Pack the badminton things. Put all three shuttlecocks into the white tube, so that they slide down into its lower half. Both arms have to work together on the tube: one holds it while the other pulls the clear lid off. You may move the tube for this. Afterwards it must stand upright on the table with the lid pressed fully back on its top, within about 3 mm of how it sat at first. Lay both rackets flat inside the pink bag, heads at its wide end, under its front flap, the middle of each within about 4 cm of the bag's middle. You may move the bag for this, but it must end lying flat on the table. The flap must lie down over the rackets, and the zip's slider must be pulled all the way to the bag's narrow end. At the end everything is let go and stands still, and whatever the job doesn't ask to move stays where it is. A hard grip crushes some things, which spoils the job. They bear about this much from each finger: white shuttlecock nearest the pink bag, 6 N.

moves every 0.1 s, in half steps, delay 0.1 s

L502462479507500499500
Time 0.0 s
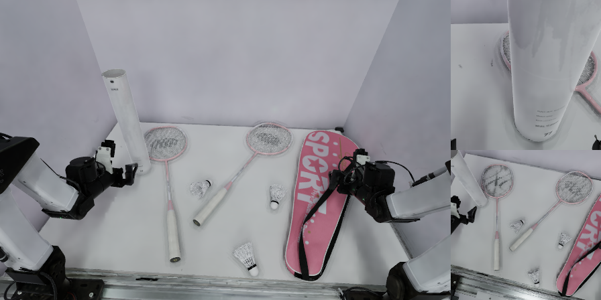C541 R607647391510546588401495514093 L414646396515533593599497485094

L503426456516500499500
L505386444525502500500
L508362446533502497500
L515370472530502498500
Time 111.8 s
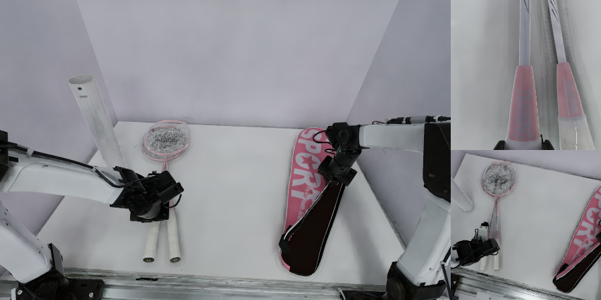C541 R595656386507599515426495567002 L449661356492588547599504510025

R525502479491504486499 L500526521509490496490
R519502485494504490499 L499524520509490496490
R513502493497502494499 L494520515507490499490
R511502497 L491514513506490501490
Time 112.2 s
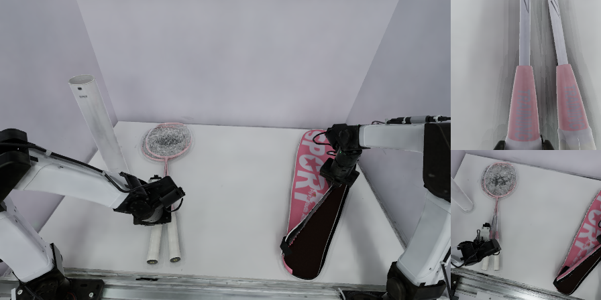C541 R597656383511599511427501569002 L450664357494587548599501511025

R506500501 L489510508504492500490
R504502505 L487508507504492502490
R503500504 L487508507504492502490
R502500505 L487508507504492502490
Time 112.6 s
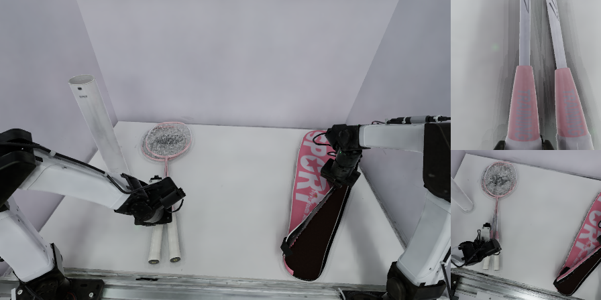C541 R598656382512599510427502569002 L450665358494587549599501511025

R500500504 L488506505504492502490
R500500504 L491506504502494501490
R500500504 L495502502
R500500504
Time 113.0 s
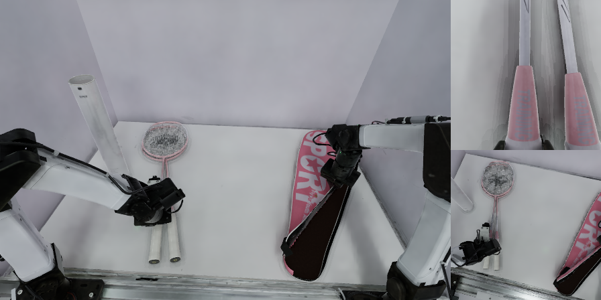C541 R598656382512599510428502569002 L449666358492586550599501514025

hold
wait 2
L500500500502500501514
L500500500502500501512
L500500500502500501511
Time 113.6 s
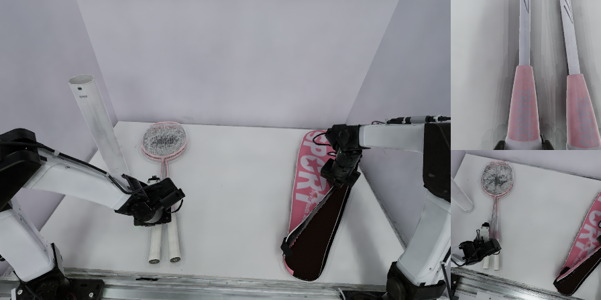C541 R598656382512599510428502569002 L449666359491586550599501515030

L502502496
L501504494
L501504494
L501504494
L501504494
L501482494
L500460496
L500438496
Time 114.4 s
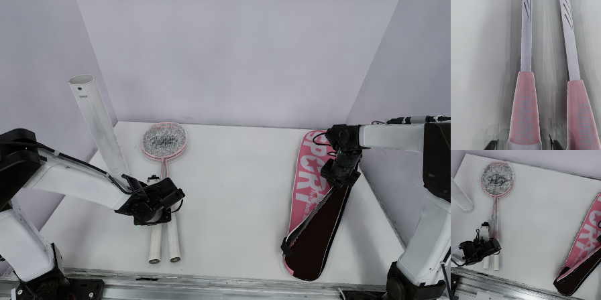C541 R598656382512599510427502569002 L448666359490585551599502516036

L508414502
L513424505501502494500
L510450503
L514476496511498501529
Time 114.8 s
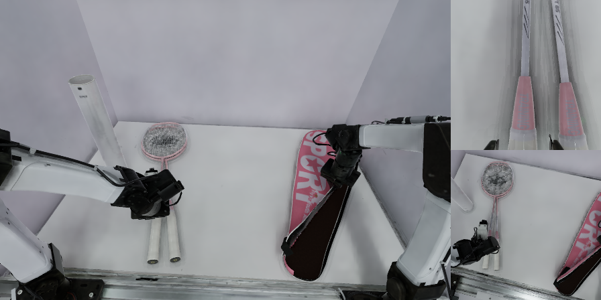C541 R598656383513599510427502569002 L448657359490585552599501516036

L526486493522492505529
L539484496536488505540
L543486500545484506530
L530480511538484502521
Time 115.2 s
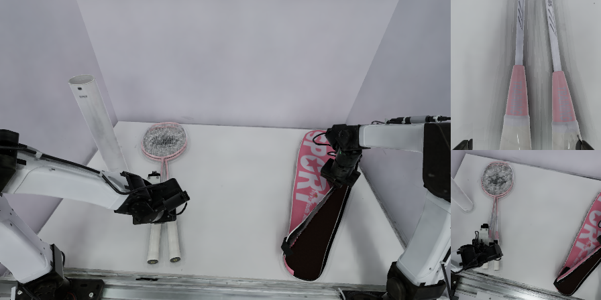C541 R598656383513599510427502569002 L451659355485580558598506517087

L523470521530486495505
L515486524520488492500
L514506521515492492500
L514524516512496495500
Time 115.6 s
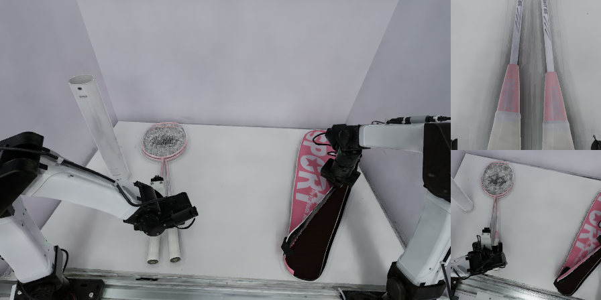C541 R598656383513599510427502569002 L453659356482574565598504522092

L511534513509498496500
L506534510507498495500
L504528509507498495500
L506514510507498495500
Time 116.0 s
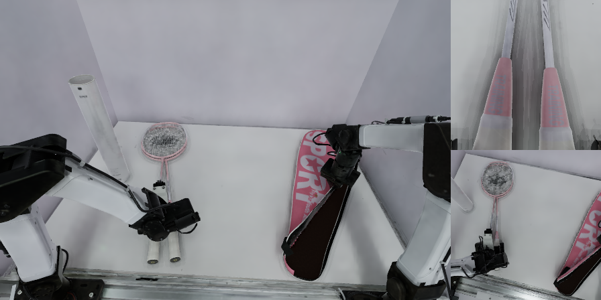C541 R598656383513599510427502568002 L454665357482573566597504522092

L506502510506498497500
L506494510506498497500
L502492508
L501494507
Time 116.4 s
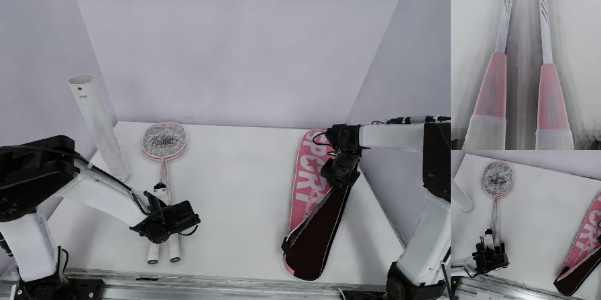C541 R598656383513599510427502568002 L455667357483573566597502522092

L501494507
L500494504
L500496504
hold
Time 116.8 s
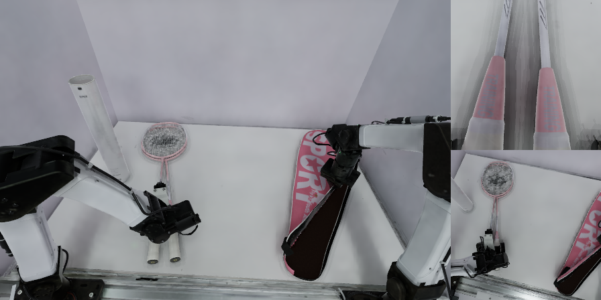C541 R598656383513599510427502568002 L455667358483572567597501523092

hold
hold
hold
L502500501500500500460
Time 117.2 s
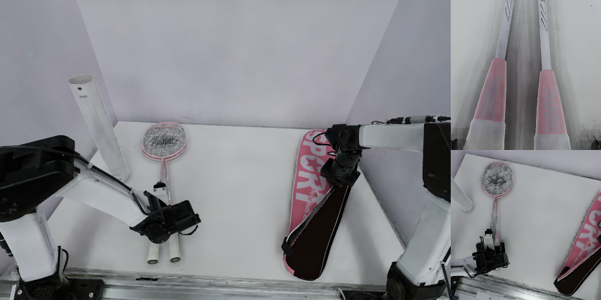C541 R598656383513599510427502568002 L455666358483572568597501523092

L502500501500500500460
L502500501500500500460
L502500501500500500460
L500500500499500502460
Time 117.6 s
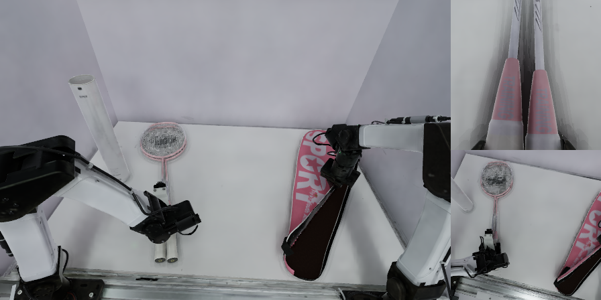C541 R598656383513599510427502568002 L455666358483571568597501523050

L500500500499500502460
L501500498499500502460
L501500498498500499460
hold
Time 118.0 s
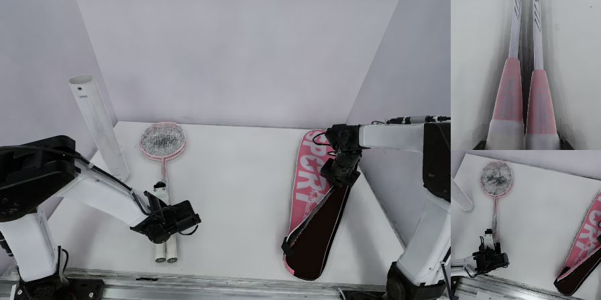C541 R598656383513599510427502568002 L455666358483571568597501523049

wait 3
L501460498498504499490
L501420498498508499490
L503380499498516499490
L506352501501524498490
R495500502 L506352476504534500490
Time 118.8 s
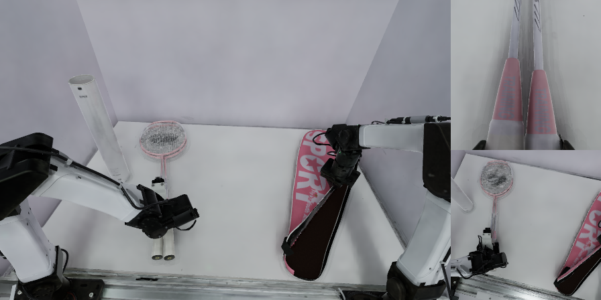C541 R598656383513599511427502568002 L455655357487573567598500519049

R489500503500502500499 L498366449503542504490
R477500513500506500499 L492400403502546510490
R465500520500512500499 L498424372500550509490
R447500528500518500499 L495444355500550509490
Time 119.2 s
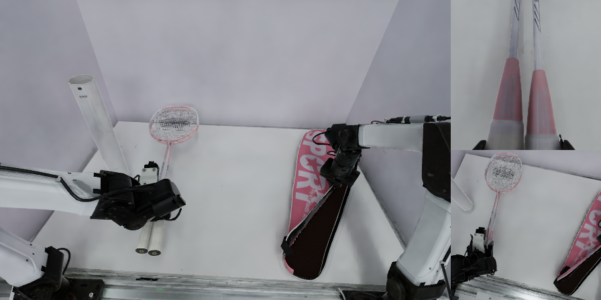C541 R597656385513599511428502569002 L456637346502572569600498498049

R433500528498520499499 L489456354502544505490
R421500529496524500499 L480458358503536504490
R416500526493528501499 L478456362506532501490
R414500522491532500499 L480448367508530498490
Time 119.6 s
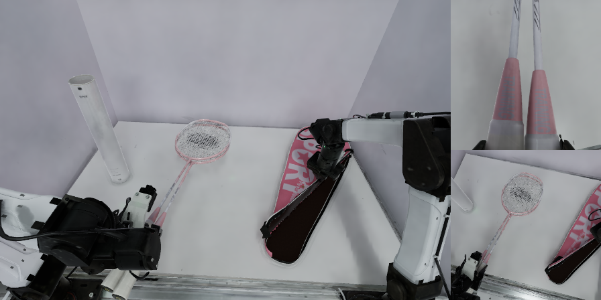C541 R586656394514598514434499575002 L456633321519575563595502469049

R412500517488534501499 L482444373510528494490
R413500510487534500499 L480448379512526495490
R416500505485534499499 L481450381512526495490
R424500498484532501499 L486460429512514495490
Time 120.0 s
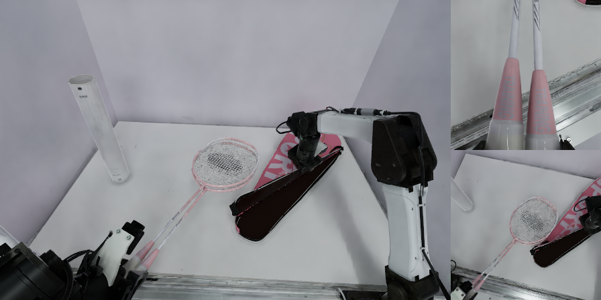C541 R572656404515598515444495583002 L456627296533575557586501449049

R432500491482530500499 L488470476510504494490
R443500483480526499499 L490480515509494496490
R451498476479522498499 L490484524510494498490
R465500463479516498499 L494484520510498498490
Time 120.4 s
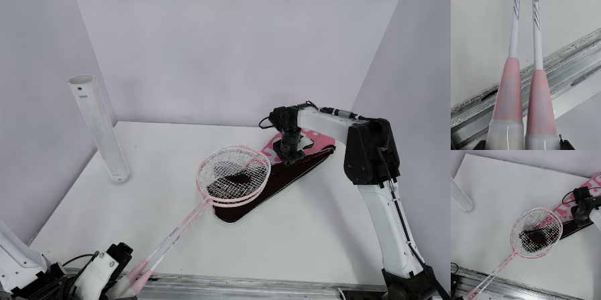C541 R562656411515598516454493589002 L455625290536574557585500447049

R476500456476512499499 L496484516508500498490
R488500451478508499499 L499486515508500498490
R494500452478506499499 L501486512506500497490
R498500449478504499499 L504488509505502496490
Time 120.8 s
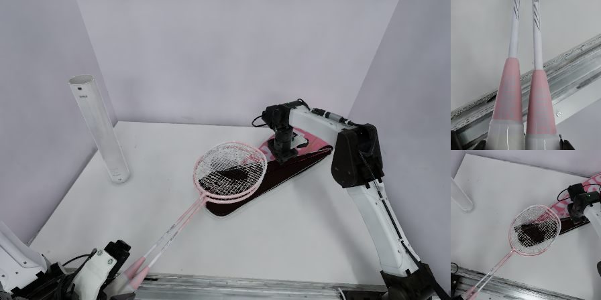C541 R559656413516598514459494591002 L453625292534573559586502448049

R498500449479502500499 L504492505
R496498452479502500499 L504494500
R496500452479502500499 L503498499
R496500452480502499499
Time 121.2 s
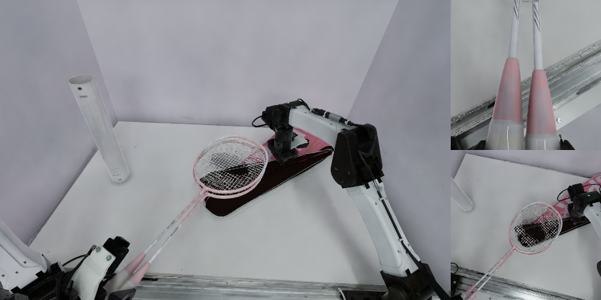C541 R559656411517598512459496591002 L454623293536571560585501448049

R496500461484500501499
R497500471488500501499
R498500483492500502499
R498500490494500503499
